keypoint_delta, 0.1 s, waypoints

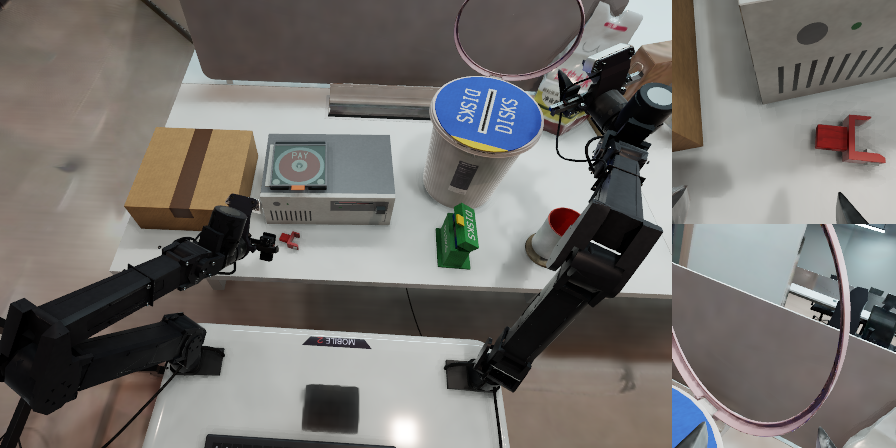R 473 490 680, -29 -7 95, 93 -25 26, 45. L -184 779 466, 18 72 67, 97 0 -25, 73. Camera 864, 1 84 54, 100 -1 0

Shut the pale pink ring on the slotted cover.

R535487559474458479481489498 L548534503522495487520494511
